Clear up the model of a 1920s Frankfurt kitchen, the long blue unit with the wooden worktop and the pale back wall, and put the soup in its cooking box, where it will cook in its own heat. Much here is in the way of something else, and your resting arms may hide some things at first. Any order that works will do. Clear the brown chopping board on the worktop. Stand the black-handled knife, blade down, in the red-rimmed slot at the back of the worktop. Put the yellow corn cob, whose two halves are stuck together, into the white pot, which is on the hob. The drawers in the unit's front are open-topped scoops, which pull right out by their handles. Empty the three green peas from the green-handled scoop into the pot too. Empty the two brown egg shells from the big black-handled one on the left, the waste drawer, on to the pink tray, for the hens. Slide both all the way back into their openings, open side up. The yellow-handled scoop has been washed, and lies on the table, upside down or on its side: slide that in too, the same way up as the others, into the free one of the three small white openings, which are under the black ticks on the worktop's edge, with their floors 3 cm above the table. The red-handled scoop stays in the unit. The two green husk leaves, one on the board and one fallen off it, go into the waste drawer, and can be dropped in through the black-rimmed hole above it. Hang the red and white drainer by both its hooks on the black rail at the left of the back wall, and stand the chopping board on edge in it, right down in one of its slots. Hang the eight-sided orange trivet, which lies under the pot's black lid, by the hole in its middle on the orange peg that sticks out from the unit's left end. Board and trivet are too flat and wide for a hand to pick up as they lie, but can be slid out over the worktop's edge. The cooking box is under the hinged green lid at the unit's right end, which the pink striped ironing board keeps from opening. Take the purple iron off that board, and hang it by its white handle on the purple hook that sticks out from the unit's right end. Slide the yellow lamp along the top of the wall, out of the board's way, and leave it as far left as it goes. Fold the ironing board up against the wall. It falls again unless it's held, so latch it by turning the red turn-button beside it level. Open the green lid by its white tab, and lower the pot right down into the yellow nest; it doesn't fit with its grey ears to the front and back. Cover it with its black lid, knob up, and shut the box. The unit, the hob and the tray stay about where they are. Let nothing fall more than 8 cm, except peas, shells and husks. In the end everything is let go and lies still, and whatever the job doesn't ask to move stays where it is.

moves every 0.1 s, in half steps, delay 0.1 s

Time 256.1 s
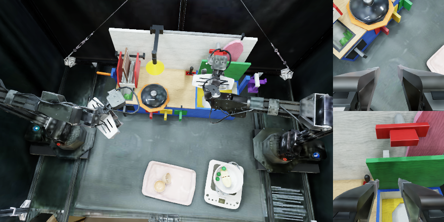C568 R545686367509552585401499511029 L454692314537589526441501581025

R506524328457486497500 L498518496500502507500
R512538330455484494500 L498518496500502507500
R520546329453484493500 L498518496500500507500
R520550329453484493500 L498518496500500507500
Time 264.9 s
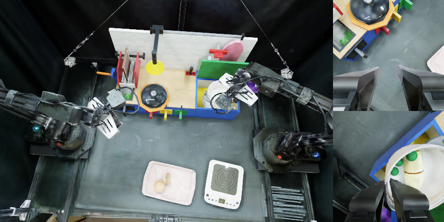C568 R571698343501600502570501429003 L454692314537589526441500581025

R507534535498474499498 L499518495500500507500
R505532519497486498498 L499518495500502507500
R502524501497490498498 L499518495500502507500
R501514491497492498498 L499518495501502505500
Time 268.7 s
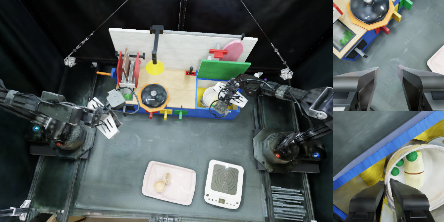C568 R574732355497600503580504440003 L454692314536589526441500581025

R505510477496492495498 L500516496
R506512475494492494498 L500516496
R506512475494492494498 L500516496
R506510475494492494498 L500516496
R506510475494492494498 L500516496
R505510477496492495498 L500516496
R505510477496492495498 L500516496
R505510477496492495498 L499514497
R506512475494492494498 L498508499
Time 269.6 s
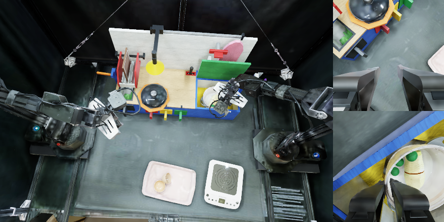C568 R574732355497600503580504440003 L454693314535590526441499581025

R506510475494492494498 L498508499
R505510477496492495498 L498508499
R505510477496492495498 L498508499
R506510475494492494498 L498508499
R506510475494492494498 L498506499
R505510477496492495498 L497506501
R505510477496492495498 L498506499
R505510477496492495498 L498506499
R506512475494492494498 L498506499
R506510475494492494498 L498506499
R505510477496492495498 L498506499
R506510475494492494498 L497506501
R506510475494492494514 L498506499
R505510477496492495510 L497506501
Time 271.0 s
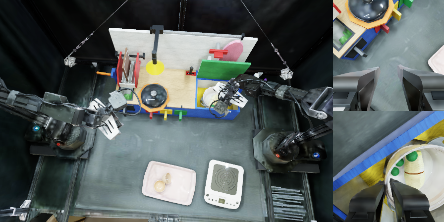C568 R574733355497600503580504440004 L454693314535590526441499581025

R505508477496492495506 L498506499
R504506479498492496500 L498504499
R503506480498492496500 L497506501
R501506479497492498500 L498504499
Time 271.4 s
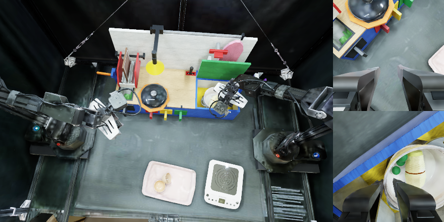C568 R575733354498600502580503440012 L454693314535590526441499581025

R499490483497492498500 L498504499
R494474487498492499500 L498504499
R490456494502492501500 L498504499
R483442501504494505500 L498504499
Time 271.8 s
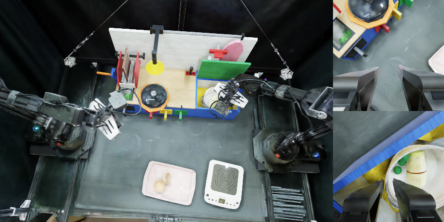C568 R575731354499600502580502440012 L454693314535590526441499581025

R483412501504494505500 L498504499
R481386500502494504500 L498504499
R453386493509480501507 L498504499
R423398488519466500507 L498504499
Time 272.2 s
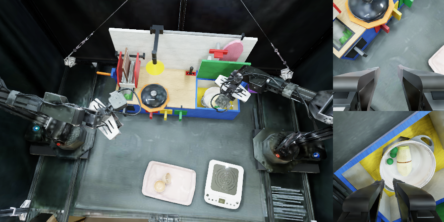C568 R572717357496600504580505440014 L454693314535590526441499581025

R376430476532442498516 L498504499
R344454471540428496513 L498504499
R329470469544420497518
R326472471547418496512 L498504499
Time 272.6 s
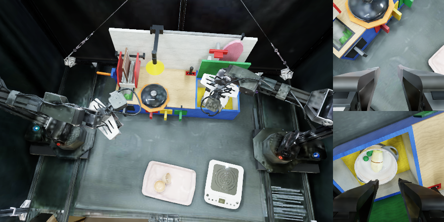C568 R551706356494597522594513468033 L454693314534590526441499581025

R326472471547420496514 L498504499
R324470470547420496509 L497504501
R324468470547420496505 L497504501
R325468468549420497500 L498504499
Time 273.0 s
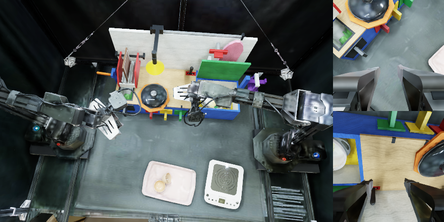C568 R521703355481589542598513517049 L454693314535590526441499581025

R347478475542432497500 L498504499
R367488480536442499500 L498504499
R414498492522464499500 L497504501
R452504499512480500500 L498504499
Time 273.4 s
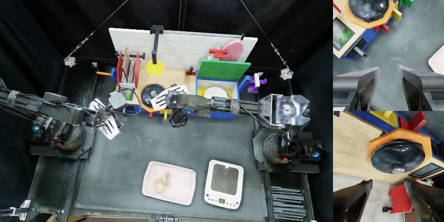C568 R495702354465579550585504552050 L454693314534590526441499581025

R478498494506490501500 L498504499
R489490491504492500500 L498504499
R495482490504492500500 L498504499
R496482491504494500500 L498504499
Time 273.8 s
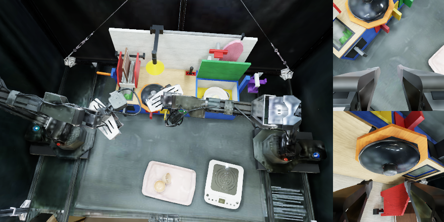C568 R491705355463578550583503556050 L454693314534590526441499581025

R496482488504494500500 L498504499
R498482487503494499500 L498504499
R496482488503494499500 L498504499
R498484487503494499500 L498504499
R497482489503494499500 L498504499
R498482487503494499500 L498504499
R497482489504494498500 L498504499
R499484490504494498500 L498504499
R498484487505494499500 L498504499
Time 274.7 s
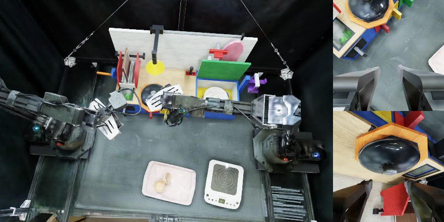C568 R491704355463578550583503556050 L454693314534590526441499581025

R497482489504494500500 L498504499
R498482487503494499500 L498504499
R499484486503494499500 L498504499
R499484486503494499500 L497504501
R499492490504494498500 L498504499
R496498491501494498500
R497508493502494497500
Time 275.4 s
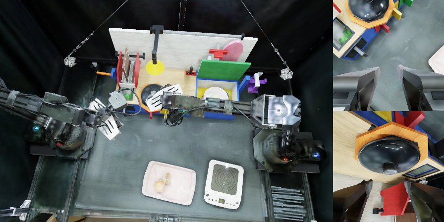C568 R490705356463578551583503556050 L454693314534590526441499581025

R496516495502494497500
R490518501502494497500
R488520504502494497500
R488514509
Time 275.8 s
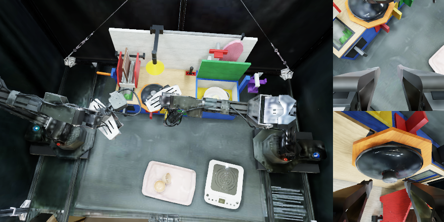C568 R490710357464579550583503556050 L454694314534590526442498581025

R486506508504496500500
R490494501504494500460
R494490491503494499460
R498490492504496498464
